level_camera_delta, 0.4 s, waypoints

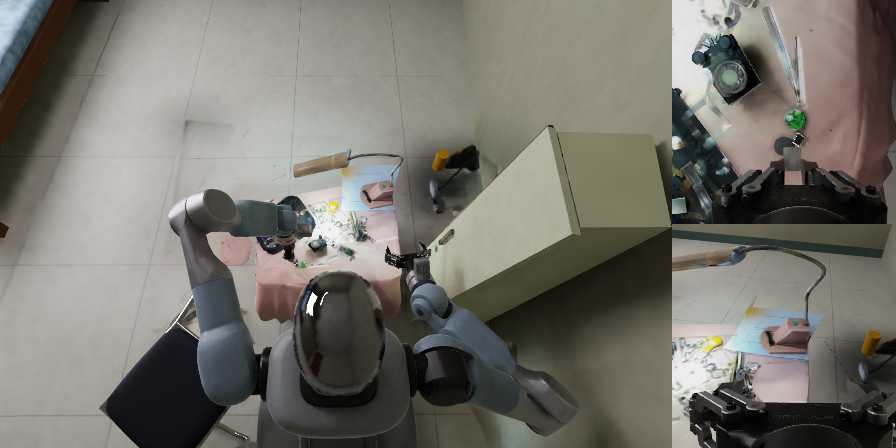R 230 1158 537, -9 55 83, 99 -5 14, 104. L -157 1338 557, 1 100 -2, 2 -2 -100, 17. Camera 1386, 1 88 47, 100 -1 0

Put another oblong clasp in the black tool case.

L498498617502500501493
